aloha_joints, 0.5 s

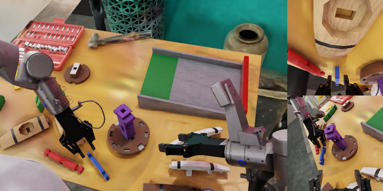R joints -13 42 0 -102 31 37 59, 342 -164 127, 24 85 -47, 71 -49 -51, 70. L joints -89 22 137 -76 139 17 46, 336 71 37, -32 -40 -86, 77 -64 1, 26. Camera 12 -202 725, 60 17 -78, 19 -98 -8
[-1.557, 0.376, 2.384, -1.323, 2.422, 0.289, 0.800, 0.37, -0.228, 0.728, 0.003, -1.782, 0.537, 0.639, 1.027, 1.00]

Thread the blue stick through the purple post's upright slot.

[-1.515, 0.349, 2.388, -1.300, 2.434, 0.282, 0.770, 0.36, -0.228, 0.728, 0.003, -1.782, 0.537, 0.639, 1.027, 1.00]
